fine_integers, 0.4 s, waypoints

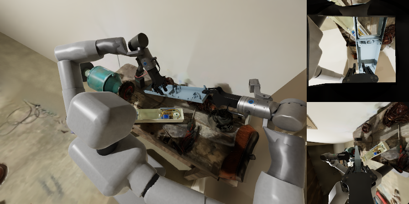R 402 -189 372, 19 85 -48, -1 -49 -87, 21. L 358 -4 301, -2 -60 -80, 100 -3 0, 25. Camera -1 -209 791, 46 35 -82, 60 -80 0
40238,-18895,37175,-20778,1306,-1902,2062,35827,-365,30059,18840,18315,-6298,2532

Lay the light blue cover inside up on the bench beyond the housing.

40243,-18913,37158,-20774,1302,-1903,0,35569,-1548,28687,18856,18387,-6280,2438
